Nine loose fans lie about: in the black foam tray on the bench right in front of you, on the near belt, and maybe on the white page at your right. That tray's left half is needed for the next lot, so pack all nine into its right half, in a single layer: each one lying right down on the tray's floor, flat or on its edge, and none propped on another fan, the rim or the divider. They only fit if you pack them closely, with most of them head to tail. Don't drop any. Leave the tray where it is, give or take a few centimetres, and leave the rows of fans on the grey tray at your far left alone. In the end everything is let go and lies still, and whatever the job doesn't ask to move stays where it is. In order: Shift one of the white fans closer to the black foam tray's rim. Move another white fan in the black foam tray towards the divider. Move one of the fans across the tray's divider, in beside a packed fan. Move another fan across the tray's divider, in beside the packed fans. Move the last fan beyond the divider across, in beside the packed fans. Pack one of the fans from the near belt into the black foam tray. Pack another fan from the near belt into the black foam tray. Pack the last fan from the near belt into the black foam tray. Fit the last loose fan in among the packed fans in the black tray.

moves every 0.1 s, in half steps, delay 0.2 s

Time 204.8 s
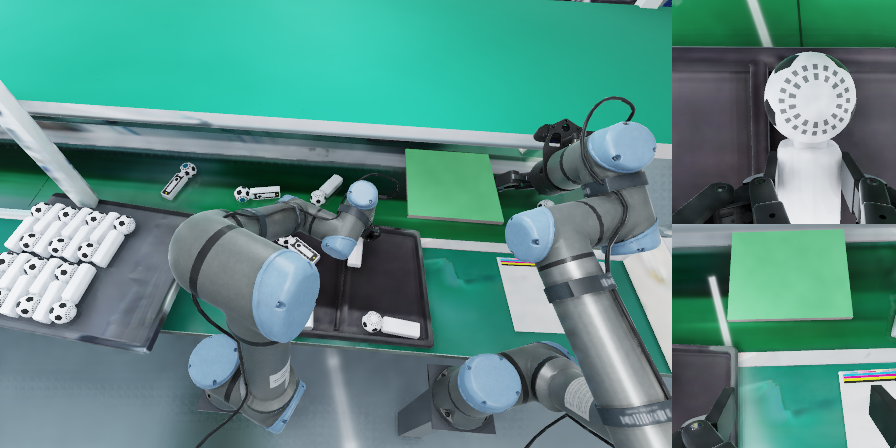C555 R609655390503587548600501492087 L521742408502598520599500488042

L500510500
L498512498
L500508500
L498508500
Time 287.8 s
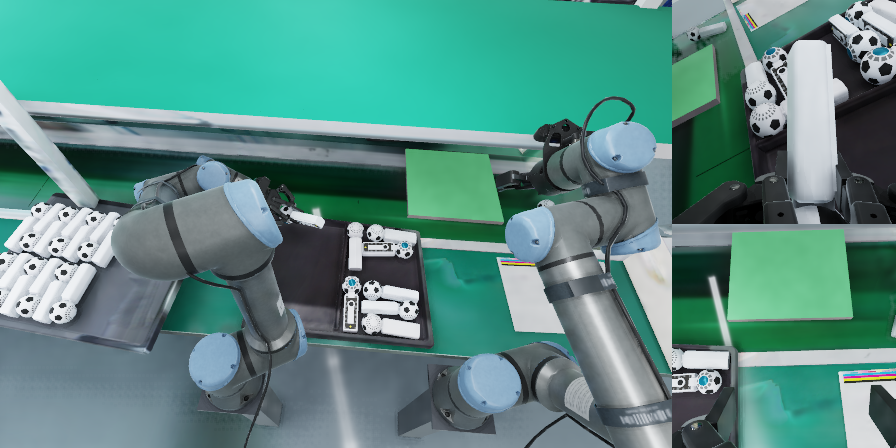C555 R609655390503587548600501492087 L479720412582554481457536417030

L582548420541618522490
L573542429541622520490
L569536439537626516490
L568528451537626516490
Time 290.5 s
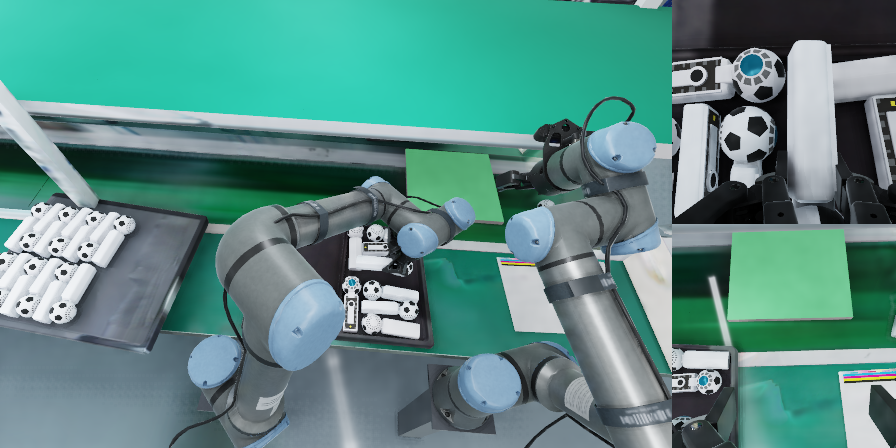C555 R609655390503587548600501492087 L541731379457590504511500599030

L516522493
L508526498
L500520500
L500520500
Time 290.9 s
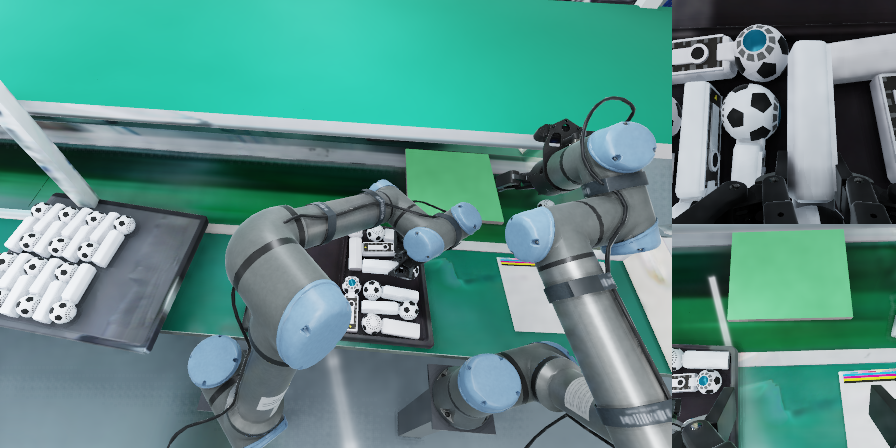C555 R609655390503587548600501492087 L545734378458591504511500599030

L498522498
L498524498
L498520498
L500518500
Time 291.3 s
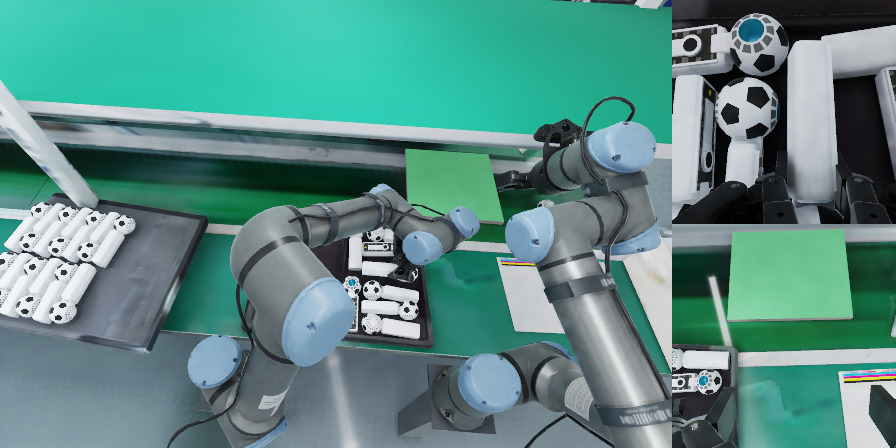C555 R609655390503587548600501492087 L545737378458591504511500599030

L498520498
L498514498
L498512498
L500512500
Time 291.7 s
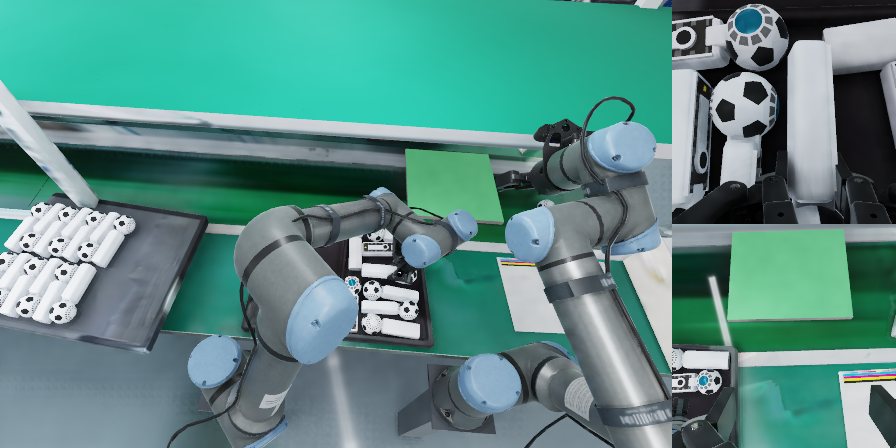C555 R609655390503587548600501492087 L545740378458591504511500599030

L500516500
L498512498
L498510498
L498510498
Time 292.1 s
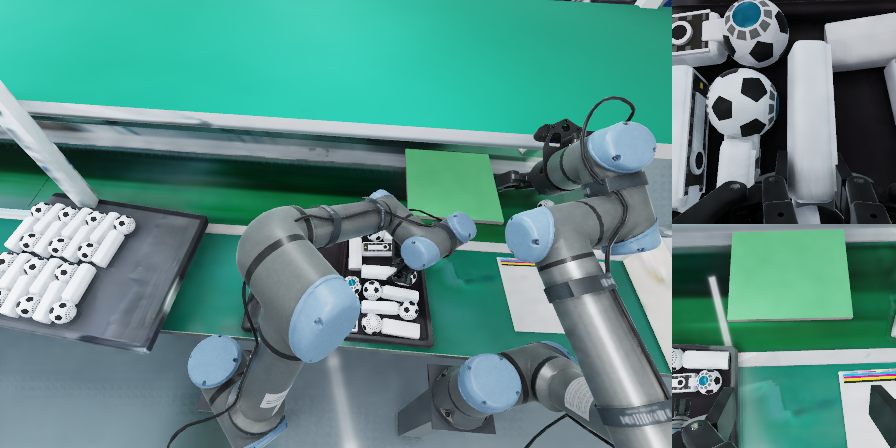C555 R609655390503587548600501492087 L545743378458591504511500599030

L500510500
L500508500
L500506500
L498508498
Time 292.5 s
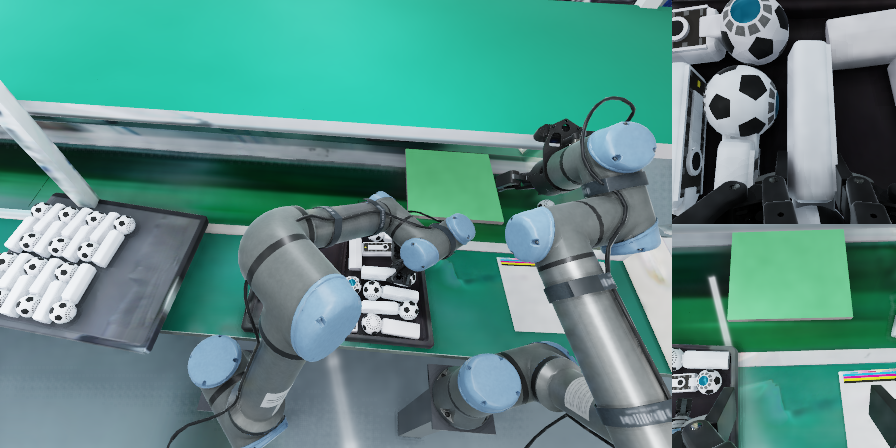C555 R609655390503587548600501492087 L545744378458591504511500599030

L498508498
L498508498
L500506498
L498508498
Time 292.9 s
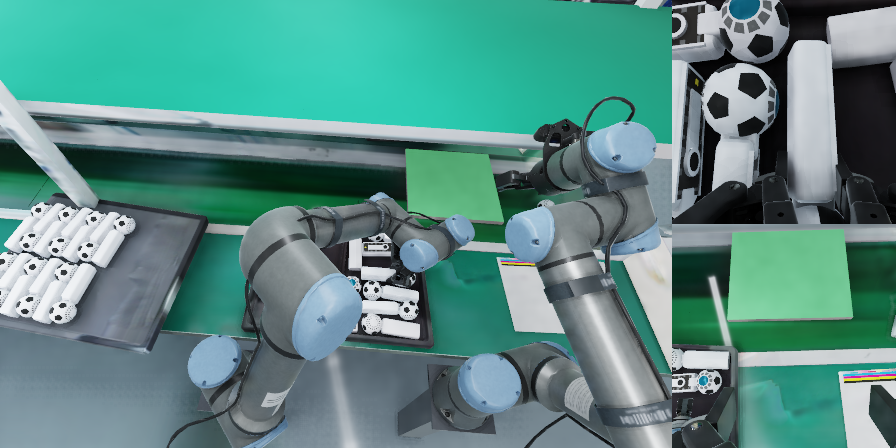C555 R609655390503587548600501492087 L545745378458591504511500599030

L498508498
L498508498
L498506498
L496506496
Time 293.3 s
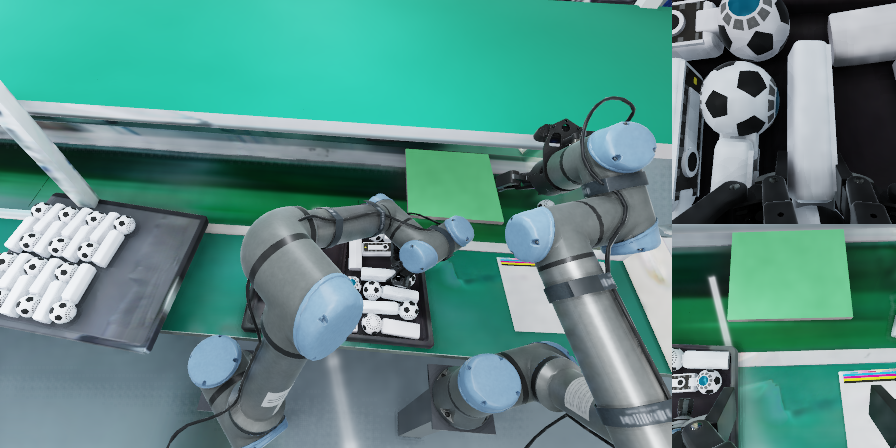C555 R609655390503587548600501492087 L545746378458591504511500599030

L496506496
L498506496
L498506496
L498506496
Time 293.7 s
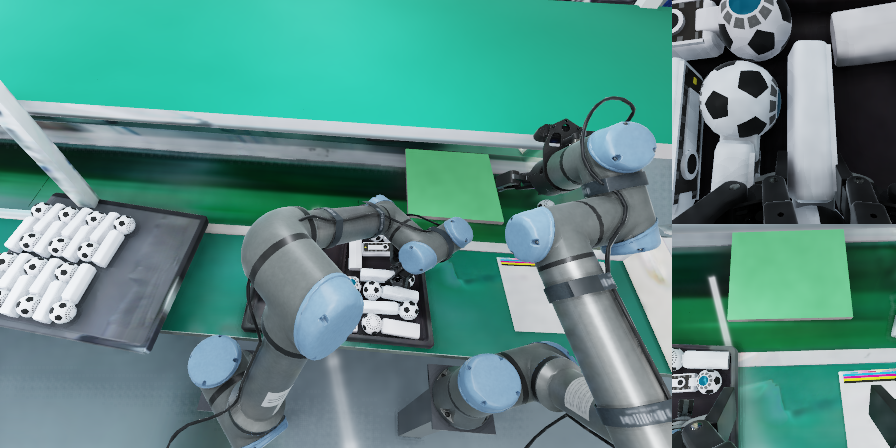C555 R609655390503587548600501492087 L545747377458591504511500599030

L498504496
hold
hold
hold
